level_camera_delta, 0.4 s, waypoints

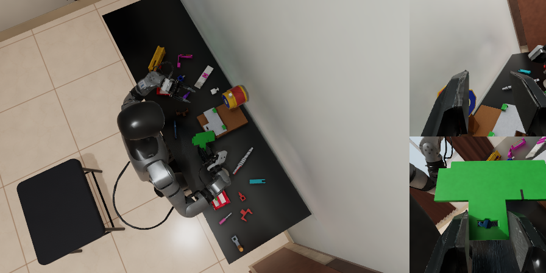R -11 1136 276, -49 6 87, 68 65 34, 36. L -59 972 450, 87 -9 -49, -42 39 -82, 40. Camera 1257, 0 96 28, 100 0 0

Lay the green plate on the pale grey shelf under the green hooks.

R504483512509502513464 L519508484506510493499
